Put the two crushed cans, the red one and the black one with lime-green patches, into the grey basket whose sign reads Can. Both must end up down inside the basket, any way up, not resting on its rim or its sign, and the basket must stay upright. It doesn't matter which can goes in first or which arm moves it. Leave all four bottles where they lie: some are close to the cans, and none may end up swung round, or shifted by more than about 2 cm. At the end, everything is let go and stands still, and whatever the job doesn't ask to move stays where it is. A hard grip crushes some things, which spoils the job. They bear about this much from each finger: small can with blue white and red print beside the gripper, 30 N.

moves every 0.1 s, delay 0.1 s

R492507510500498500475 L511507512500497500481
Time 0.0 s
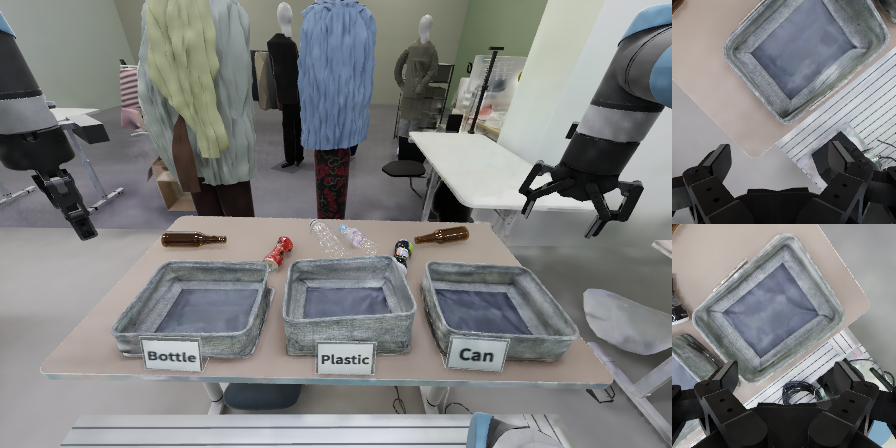C532 R598563352500600500576500436085 L393564346500600499577499436085

R483514520500497500475 L523514524500495500481
R471523534500495500476 L537523539500492500484
R466528540500494500491 L543526544500491500500
R462532544499493500500 L547529548500490500500
R462533544499493500500 L548529548500490500500
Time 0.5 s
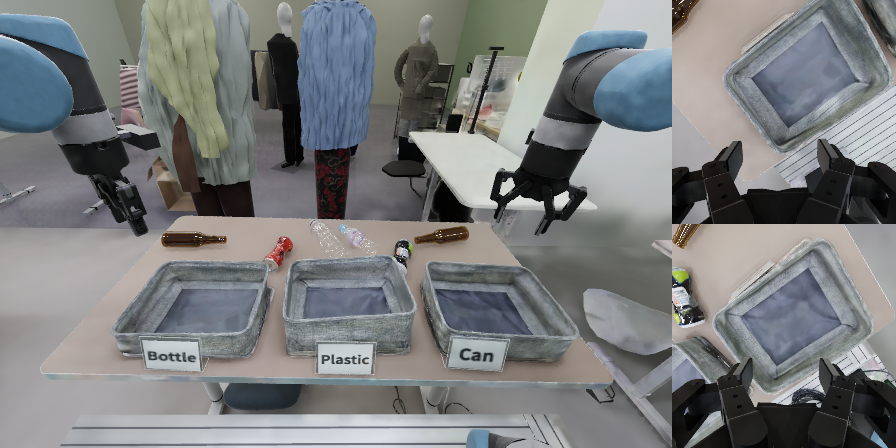C532 R588570364500600501580500441060 L406572360500600499583499444066

R462533544499494500500 L547530548500490501500
R463532544500493500500 L547530548500489501500
R463532544499493500500 L547530548500489501500
R463531544499493500500 L547529548500489500500
R462532545499494500500 L547530549500490500500
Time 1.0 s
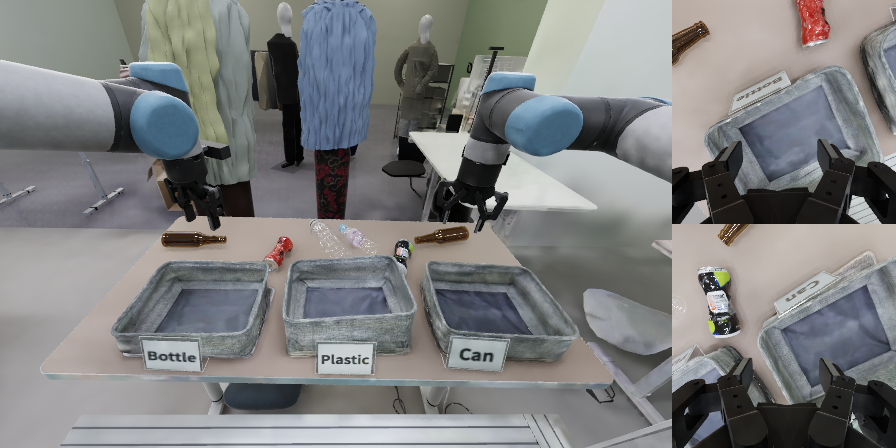C532 R571584385500600500586500450060 L427584382500600500591500458066

R462532544500493500500 L547531548500490500500
R464537542500494500500 L545536546499490500500
R467541539500494500500 L543540544499490501500
R473543532499497500500 L537543538499494501500
R478541526 L532544532
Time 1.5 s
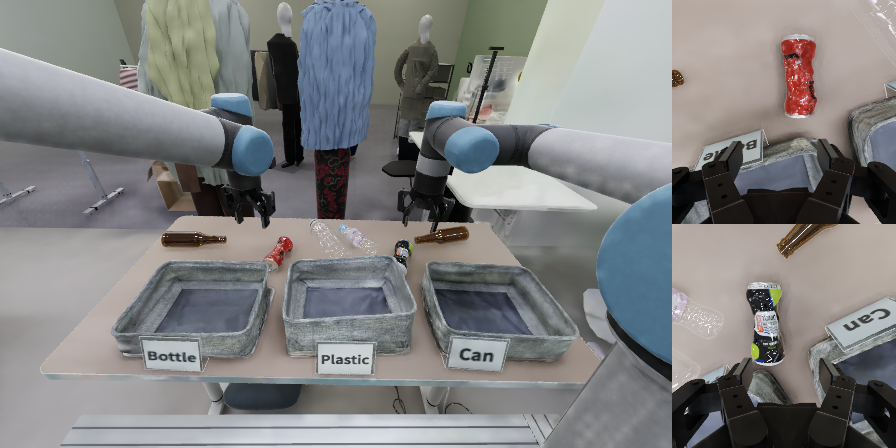C532 R554602405500600500591500458060 L449601405500600500597500474066

R485532517 L521536521
R489525512 L515528514
R495513504 L507515505
R498507501 L503508502
R500502498 L500502499
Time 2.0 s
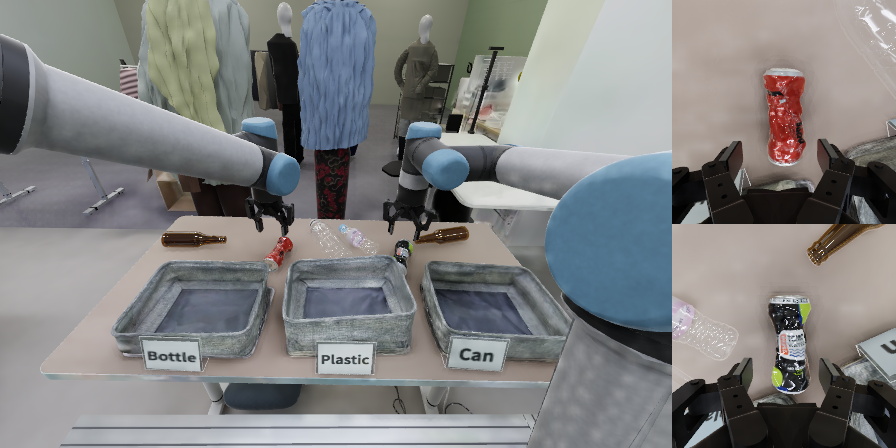C532 R550611410500600500591500458060 L455612411500600500597500474066

R499502499 L500502499
R499502499 L500502499
R500502499 L500502499
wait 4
R502512499500499500500 L503512503
R505524499500498500500 L506523507500499500500
R506534500 L507533509
R506535500 L506534508
R503536500 L503534504
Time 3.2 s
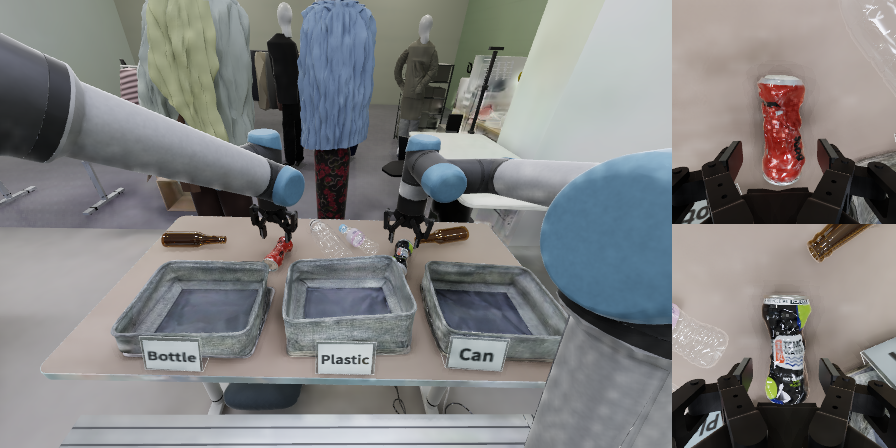C532 R551619410500600500592500460060 L457620414499600499597500475066

R502535500 L502534502
R500531501 L500531500
R501527501 L500528500
R500517500 L500516499
R500508500 L500507500
